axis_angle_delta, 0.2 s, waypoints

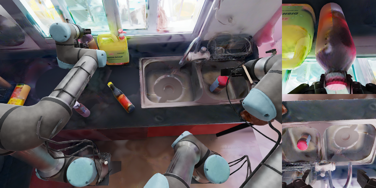R 373 -360 412, 46 2 -89, 1 100 3, 87. L 748 363 297, 72 3 -70, -2 100 2, 43. Camera 38 22 987, 40 1 -92, -2 -100 -2

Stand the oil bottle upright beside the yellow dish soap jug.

left position: 0.0 0.0 -0.3; rotation: 0.59 -0.27 -0.76 0.2; gripper: 0.4
